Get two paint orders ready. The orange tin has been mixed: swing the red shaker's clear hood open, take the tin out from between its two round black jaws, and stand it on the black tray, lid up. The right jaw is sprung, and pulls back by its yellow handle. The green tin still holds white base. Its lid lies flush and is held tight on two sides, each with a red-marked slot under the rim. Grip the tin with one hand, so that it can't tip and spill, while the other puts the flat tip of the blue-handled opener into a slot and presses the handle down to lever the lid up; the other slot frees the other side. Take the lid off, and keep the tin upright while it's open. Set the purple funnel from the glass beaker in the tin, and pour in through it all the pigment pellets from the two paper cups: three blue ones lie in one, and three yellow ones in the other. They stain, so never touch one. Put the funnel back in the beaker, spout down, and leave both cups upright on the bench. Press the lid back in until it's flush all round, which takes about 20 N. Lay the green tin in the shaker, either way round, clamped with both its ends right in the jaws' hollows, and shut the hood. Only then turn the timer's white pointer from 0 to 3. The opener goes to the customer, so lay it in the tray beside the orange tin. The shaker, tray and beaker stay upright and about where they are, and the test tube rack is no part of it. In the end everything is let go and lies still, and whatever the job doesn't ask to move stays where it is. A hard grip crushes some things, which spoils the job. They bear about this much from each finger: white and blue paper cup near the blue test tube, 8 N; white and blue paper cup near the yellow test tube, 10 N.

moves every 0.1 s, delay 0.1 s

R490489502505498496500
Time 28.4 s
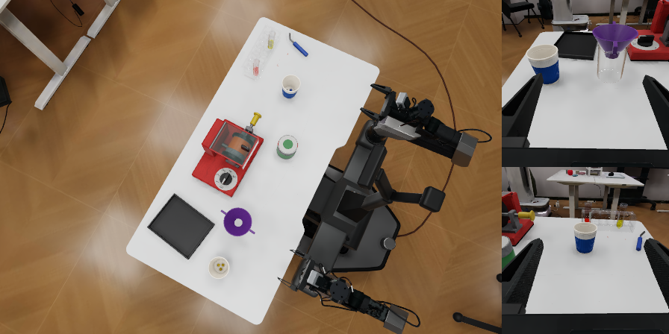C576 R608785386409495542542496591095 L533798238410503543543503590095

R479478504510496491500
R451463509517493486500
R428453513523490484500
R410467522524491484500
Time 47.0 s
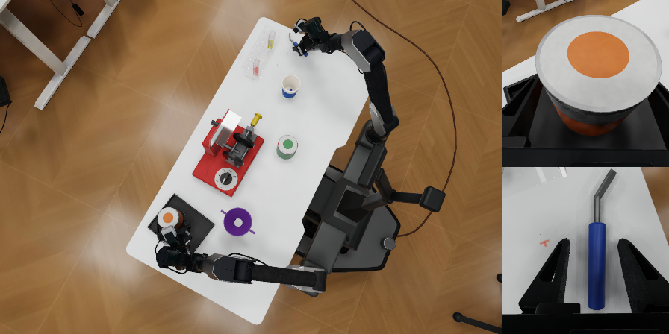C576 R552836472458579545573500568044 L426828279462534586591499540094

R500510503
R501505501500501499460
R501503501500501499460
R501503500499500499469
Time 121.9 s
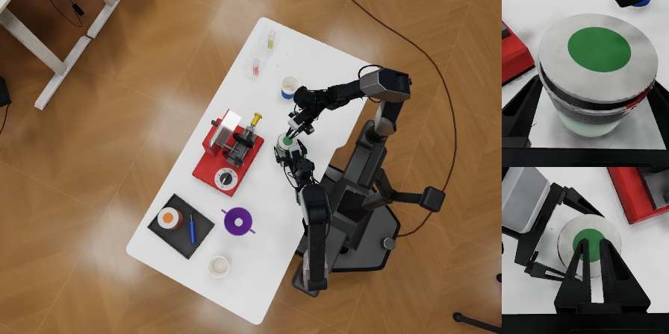C576 R538808353449572453432500574001 L539828355470533589595500532091

R500513498502499497500 L500502500499500500486
R500517498 L500502500499500499490
R501512498 L500503499499500500486
R501505498 L500503499499500500488
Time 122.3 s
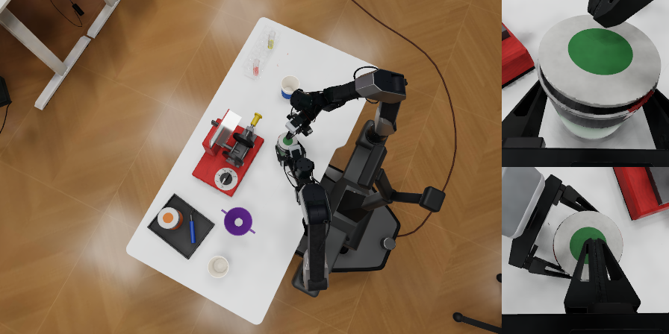C576 R538813353451574454432500573000 L539828355469533589595500532080

L500502499500500500489
R499499498 L500502499500500500489
L500502500
hold
hold
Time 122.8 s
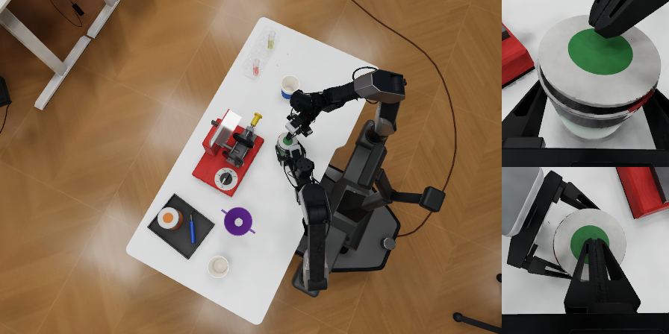C576 R538813353451574454432501573000 L539828355469533589595500532080

hold
hold
hold
R500505499
R501511498
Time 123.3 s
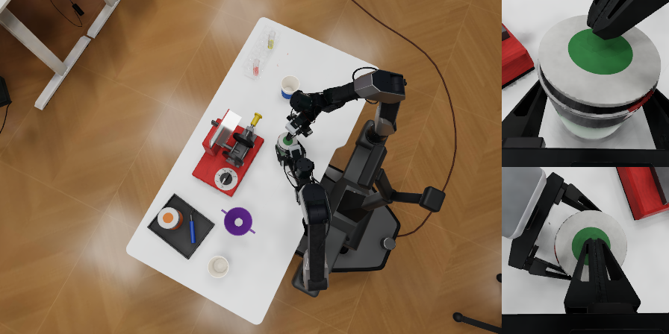C576 R538813353451574454432500573000 L539828355469533589595500532080

R503517500
R505519502
R505520504
R508526505501501496500
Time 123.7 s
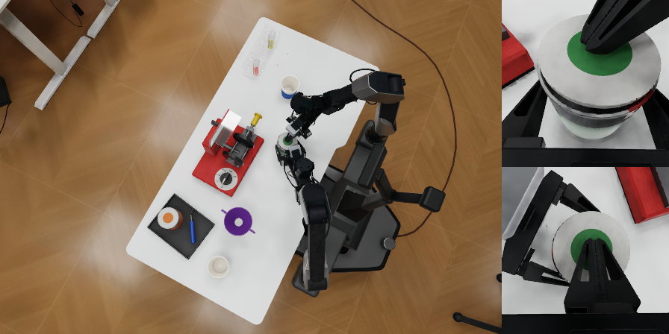C576 R537816352448571453431497572000 L539828355469533589595500532080

R511532506501501494500
R514537507501501492500
R516541508502501490500
R516543508502502490500
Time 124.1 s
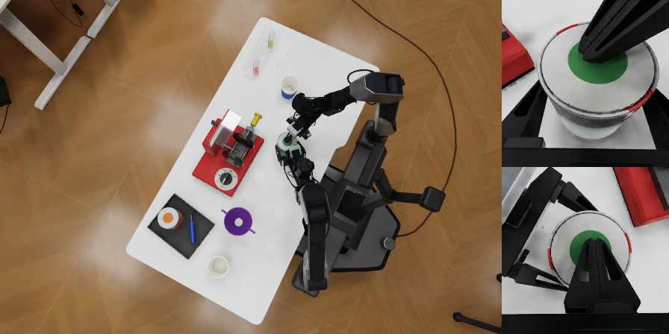C576 R537818352445568452430494571000 L539828355469533589595500532080

R517543508502502488500
R519542508502502485500
R518534507503503484500
R516525505503503484500
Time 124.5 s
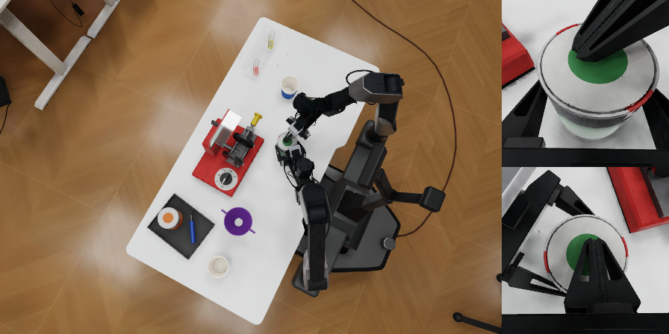C576 R536818352442565451430491570000 L539828355469533589595500532080

R513508501503503484500
R509491498502502486500
R506479497501501491500
R500466497
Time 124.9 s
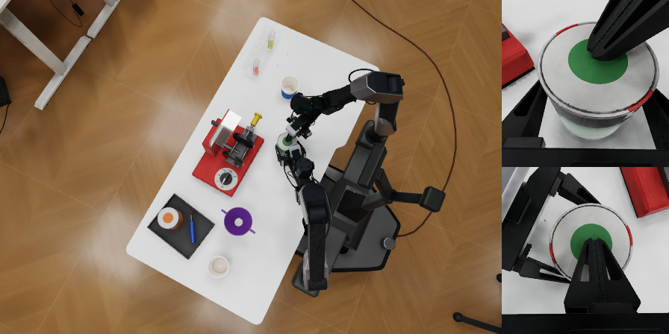C576 R539817352453576455431501573000 L539828355469533589595500532080

R497473499
R498487500
hold
hold
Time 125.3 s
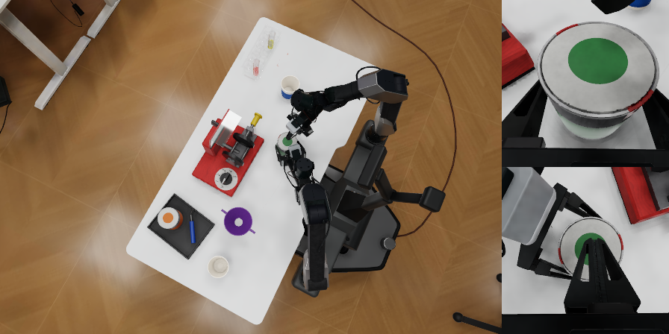C576 R538809352451574454431499573000 L539828355469533589595500532080

hold
hold
hold
R508492507500500500514
R515483515500500500511
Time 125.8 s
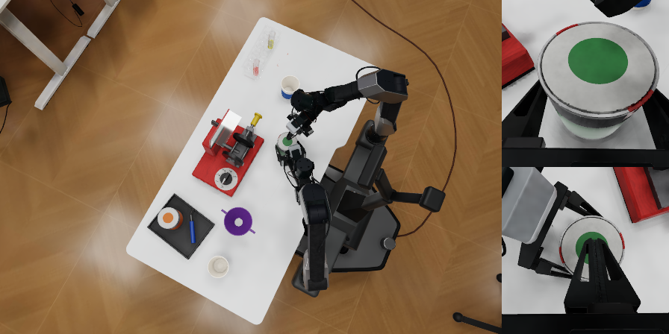C576 R540810352453575454431501572003 L539828355469533589595500532080

R519476520500500501517
R519475522500501502509
R514485516500501502505 L500486499
R508492511 L500472499500500499490
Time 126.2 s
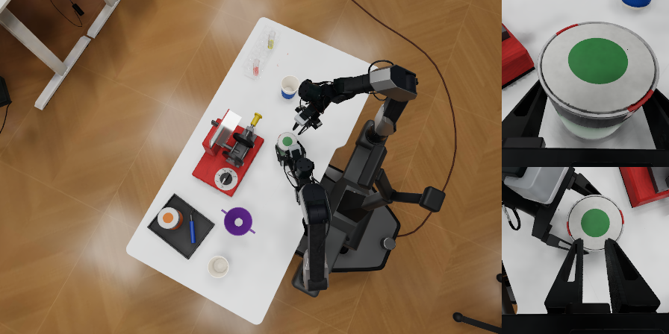C576 R547802359452575454431500572019 L539828355470534589595500532080

R506498508 L494450496505494489490
R506500508 L488431495511488480490
R506499507 L482413496517484477490
R506499507 L480407495519482476490
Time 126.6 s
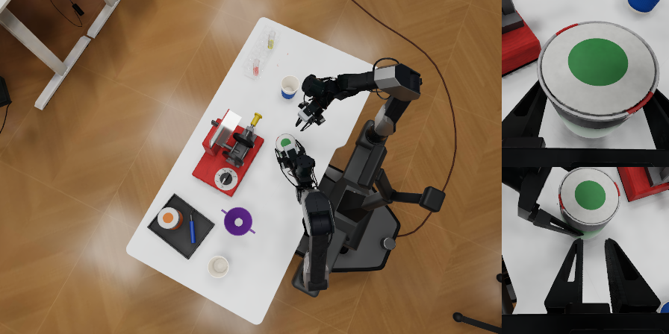C576 R549802361452575454431500572019 L537815351467542585586476545080

R500501508504500504500 L480416493517481475490
R494503509509500508500 L480423493516481475490
R478507510518498517508 L479433494514479474490
R467510510526497524508 L479441494513478472490
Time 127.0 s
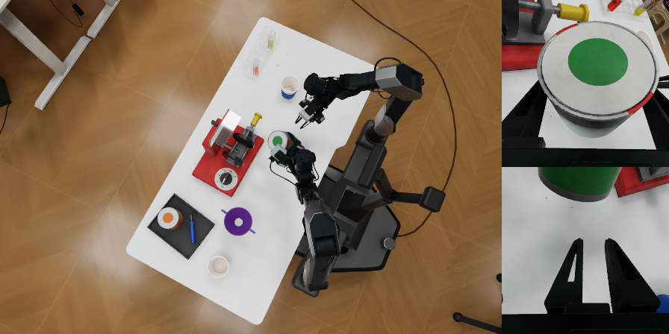C576 R546804365446575462432487572021 L530796348461546580558445560080

R462513508529496527511 L478452495512478471490
R462516506530495527507 L477460495512477470490
R462518506530495526510 L475471495510476470490
R462519507529496526507 L475480495508476470490
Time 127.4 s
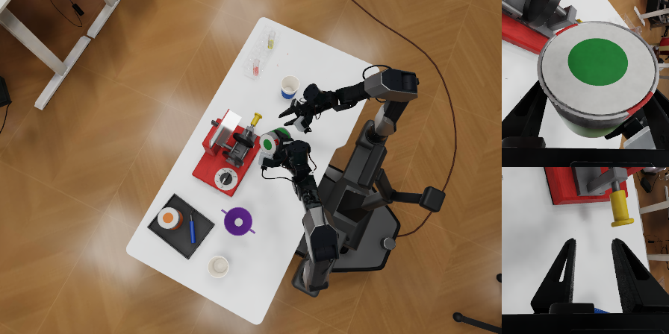C576 R528807370417555491448429547036 L521786344458560568497424565080

R463520507527497524509 L473490495506476471490
R463520507526497522506 L471496495506475471490
R468519504516498513500 L470501496505475472490
R472516502508499507500 L469504496505476473490
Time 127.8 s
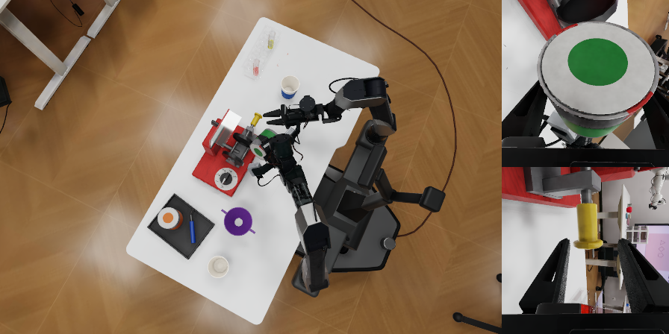C576 R514815373405530502471406517044 L512791340467577554443438553080

R474507501504499504500 L473506501505485484490
R475504501 L476507506505493494490
R482503501 L487499506505497499490
R488502502 L494490505505499501490
